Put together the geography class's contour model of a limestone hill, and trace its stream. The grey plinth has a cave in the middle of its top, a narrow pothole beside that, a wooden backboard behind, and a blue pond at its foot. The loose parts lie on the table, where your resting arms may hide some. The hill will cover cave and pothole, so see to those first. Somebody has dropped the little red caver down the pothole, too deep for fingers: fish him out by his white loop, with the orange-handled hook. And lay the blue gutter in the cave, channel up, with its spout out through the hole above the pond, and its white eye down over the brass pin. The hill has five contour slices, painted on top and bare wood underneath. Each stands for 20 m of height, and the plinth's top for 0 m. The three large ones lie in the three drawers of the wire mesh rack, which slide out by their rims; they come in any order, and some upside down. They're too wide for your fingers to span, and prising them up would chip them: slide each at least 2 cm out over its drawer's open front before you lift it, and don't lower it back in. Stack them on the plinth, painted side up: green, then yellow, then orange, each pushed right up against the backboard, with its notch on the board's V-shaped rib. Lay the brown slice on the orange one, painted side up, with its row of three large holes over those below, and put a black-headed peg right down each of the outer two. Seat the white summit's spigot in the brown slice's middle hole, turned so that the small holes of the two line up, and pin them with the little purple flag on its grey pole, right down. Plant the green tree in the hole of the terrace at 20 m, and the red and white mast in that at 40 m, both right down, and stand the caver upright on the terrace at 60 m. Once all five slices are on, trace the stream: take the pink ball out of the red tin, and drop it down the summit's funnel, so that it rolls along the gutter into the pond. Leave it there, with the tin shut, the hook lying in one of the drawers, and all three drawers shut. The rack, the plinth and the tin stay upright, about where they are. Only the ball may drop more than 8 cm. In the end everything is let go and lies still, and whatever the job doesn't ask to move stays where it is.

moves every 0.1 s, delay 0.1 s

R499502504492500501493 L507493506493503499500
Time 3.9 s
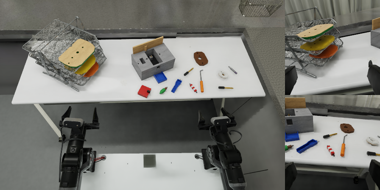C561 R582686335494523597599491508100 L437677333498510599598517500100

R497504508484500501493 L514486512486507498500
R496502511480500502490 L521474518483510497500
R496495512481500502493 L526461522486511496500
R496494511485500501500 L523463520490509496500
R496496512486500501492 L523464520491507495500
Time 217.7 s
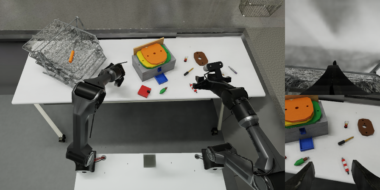C561 R570662366485561578598497521053 L441710397443574535458511410000

R512511520491503498500 L504494495505495490500
R511511520492503499513 L504494495506495490500
R513513523491503499513 L505494494506494489500
R516516529489503499507 L506491492507493487500
R511510518492502500500 L505495496506495490500
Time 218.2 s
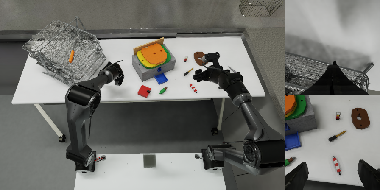C561 R575670379492572569599496517068 L443705392449578537469523408000

R511509517493501500513 L505495497506495489500
R513510521493501500513 L505495496507495488500
R515512527492502500506 L506492494508493486500
R516514528492501501513 L507491494508493486500
R516513527493501501513 L508491494508492485500
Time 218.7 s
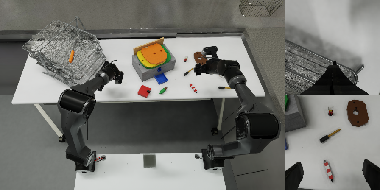C561 R581679391494580560599496515084 L444700388456581539482534408000

R515511527493500501507 L509492494508493485500
R515509527494499502506 L509492495509493485500
R514508527495499502506 L509492496509493485500
R514506526496499502500 L509491496509493484500
R514505526498499502500 L510491496509493484500
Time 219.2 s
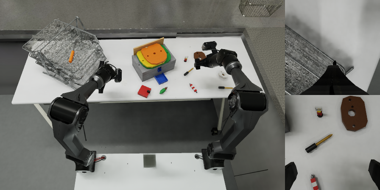C561 R587690407494585552599497515099 L445694382464583542499545411000

R514503526498498502500 L510491497509493484500
R513501526499498503500 L511492498509493484500
R513499526500497503500 L511492499509493484500
R512497526501497503500 L512491499509493483500
R512494527502496502500 L512491499509493483500
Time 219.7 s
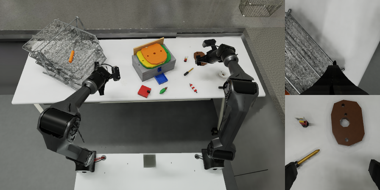C561 R594702421492587548598499518099 L446688376472584546518552416000

R512492527503496502500 L512491500509493483500
R512490528504496502500 L513491500509493483500
R512488528505496502500 L513490501510494483500
R506480516504497502500 L514487500511493480500
R501471504503498503500 L515484499512492478500
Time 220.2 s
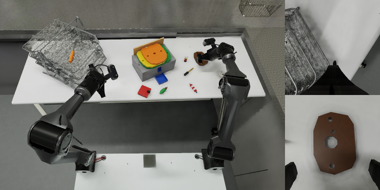C561 R600713435490587549598499522099 L448682371481584551537554425000

R497463498503498503500 L516482498513491476500
R496460497504499502500 L517481498514491476500
R496460496504499502500 L517480499514491475500
R496461496504499502500 L517479500514491475500
R497464496503499502500 L518478501513491474500
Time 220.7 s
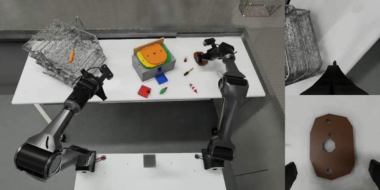C561 R601713436489586549597500523099 L450675363494579561561551440000

R498472497503499501500 L518477501513492474500
R499492499 L518476501514492474500
R499511501 L518475502514493473500
R499516501 L518473502514493473500
R500512502 L518472502514493473500
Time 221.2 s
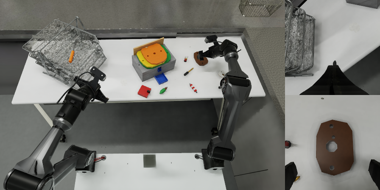C561 R600707435487585551597501524099 L452667355506571570581537455000

R500508502 L518472504514494474500
R500506502 L518474506513496476500
R500507501 L518476508512498479500
R500507501 L516480512510499484500
R500506501 L514481514509499486500
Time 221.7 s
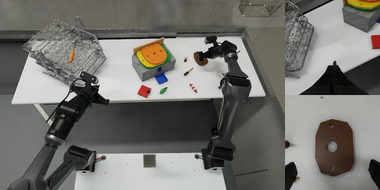C561 R600708436487585552597500524099 L455661349516561578592519466000

R499504501 L513481515509499487500
R499502500 L513480515509499487500
L513480515509499487500
L513480515509499487500
L513480515509498486500
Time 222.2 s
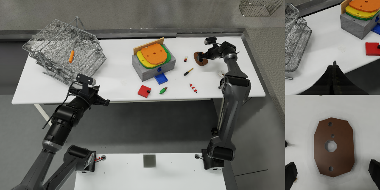C561 R600710436487585551597501524099 L456658347520557580594511469000

L512481516509499488500
L511483518508500491500
L511485519508501493500
L510485520507500494500
L509485520508500495500
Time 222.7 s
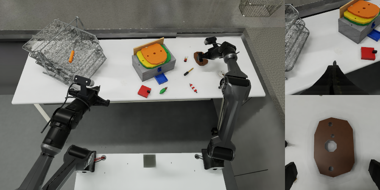C561 R600710436487585551597501524099 L457657346522554581595505470000

L509485520508500495500
L509484518508501495500
L507486515507501496500
L505486511506500497500
L502488507506500498500
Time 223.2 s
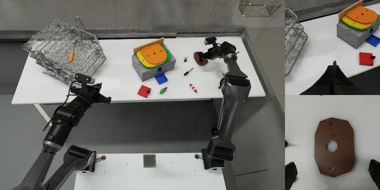C561 R600710436487585551597501524099 L458655349524551583595503470000

L501491504504500499500
L500495502
L500498501
hold
hold
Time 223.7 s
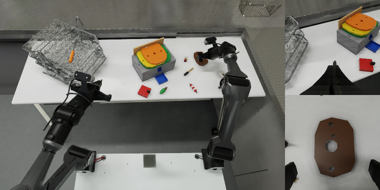C561 R600710436487585551597501524099 L459653351525547585595503470000

hold
R500509504
R499518508
R499523510
R499518508
R500514507
R500510507
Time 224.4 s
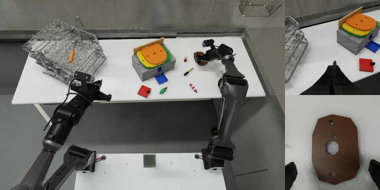C561 R599716437487585550597501524099 L459653351525547585595503470000

R501510507
R500509506
R500508505
R500507505
R500507505
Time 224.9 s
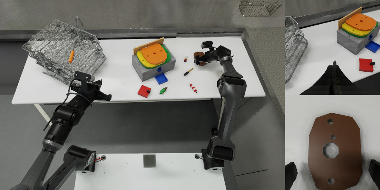C561 R599721439487585551597501524099 L459653351525547585595503470000

R500507505
R501505504
R501502503
R501499503
R501499503
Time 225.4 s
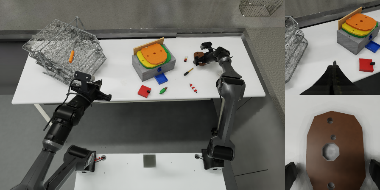C561 R599723439487585551597501524099 L459653351525547585595503470000

R501499503
R501499502
hold
hold
R500500501500500500466
R500500500500500500466
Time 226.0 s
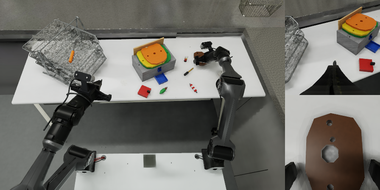C561 R599723440487585551597501524092 L459653351525547585595503470000

R500501500500501500480
R500500499500500500491
R500500499500500500491
R500501499500500500490
hold
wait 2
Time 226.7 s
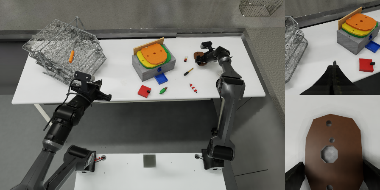C561 R599723440487585552597501524075 L459653351525547585595503470000

hold
R500486499 L509497509503506503517
R500472498 L518494518505512507517
R493460495501497499490 L522492522507515509527
R488451494503495498490 L523490522507515508517
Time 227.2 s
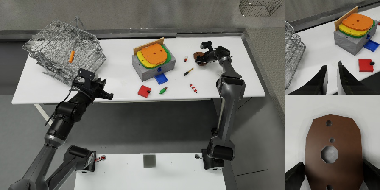C561 R599720439486585550597501525075 L462653354529547583592509462020

R486454494504494497490 L519491518506512506508
R482460491504491496490 L517490516506512505518
R479465488503489496490 L517490515506512505517
R477465487504488496490 L518490515506512505508
R475463487505488496490 L519490515506512505518
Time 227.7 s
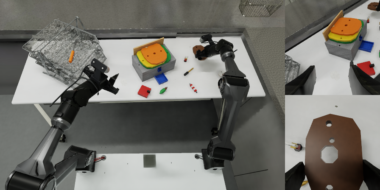C561 R593704436484583553594496535075 L471651363540546579581523446048

R473462486505488496490 L519489514506513505518
R473463487505488496490 L519489513505513504508
R472465486506487496490 L521489512505514504517
R471467486506486496490 L522489511504514504517
R472469487506487497490 L522489509504514504509
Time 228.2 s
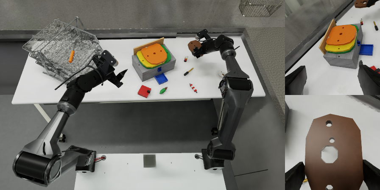C561 R582689431479580556585487550075 L478649372549544575566537435077

R471470487506487497490 L523488508504515504517
R470470485506486496490 L526487507504517504516
R473474487506487496490 L525487504503516502507
R472475487506487496490 L526486504503517502500
R470475486507486497490 L527484504504517503500
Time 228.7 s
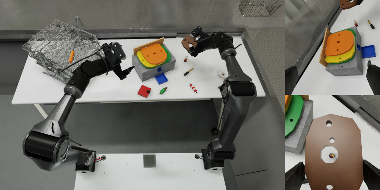C561 R571676425473576559573476564075 L486647380557546568549548427097

R474480488506488497490 L524483501503516502500
R472479488506487497490 L526482501504517502500
R470478487507486497490 L528481501504518503500
R474482489505488498490 L525481498504517502500
R472481488506487497490 L526480498504518503500
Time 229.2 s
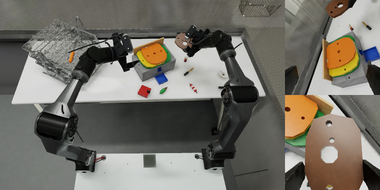C561 R560666419466571561557464574075 L494646389564548560529557423097

R470480487507487497490 L527478499505519504500
R474484490506489498490 L524479495504516503500
R472484489507488498490 L524477495504517504500
R470484488507486497490 L527475496504519504500
R475488491505489498490 L522475492504517502500
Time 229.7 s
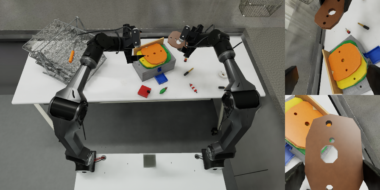C561 R550658413458567561541453579075 L502645397568553550508564423097

R472488490506488498490 L514477484502512500500
R468486488507486498490 L507477479500508497500
R474490491505489499490 L505475478500506496500
R472492490505488498490 L504475477500505495500
R471494490505487498490 L504475478500504495500
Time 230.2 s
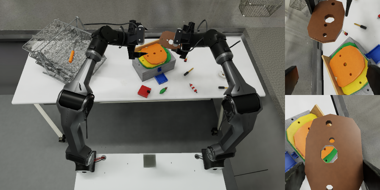C561 R539651407451563560523443579075 L506645400570556545497565424097

R473495492504488498490 L504475478500504495500
R475497492504489499490 L504477480500504495500
R478497494503491500490 L503483485500502496500
R480497495503492500490 L502491492
R482499496502494501490 L501499498
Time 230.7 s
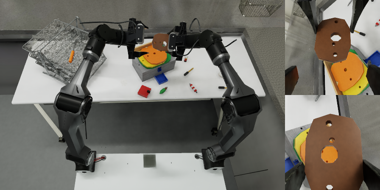C561 R530649402444562556506436577075 L506639395573552543497566425097

R485500498501495501490 L501503500
R486501499500496501490 L501504500
R490502501500497502490 L501503500
R493502502
R495502503
